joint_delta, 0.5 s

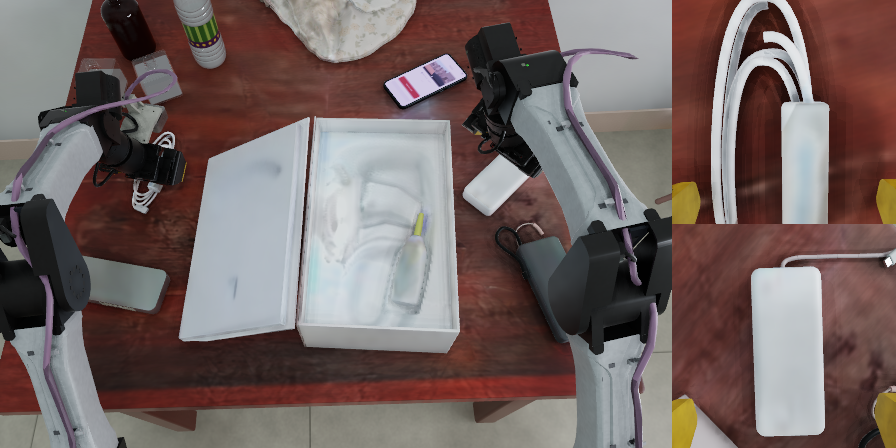R joints 14 134 131 -73 21 56, 508 -249 134, 31 -29 -91, -70 -71 -1, 80. L joints 7 135 111 -46 6 18, 531 362 35, 34 -6 -94, -20 -98 -1, 80. Camera 13 -15 846, 45 5 -89, 2 -100 -4

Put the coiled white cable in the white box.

R500500500500500500501 L508513466544508508500
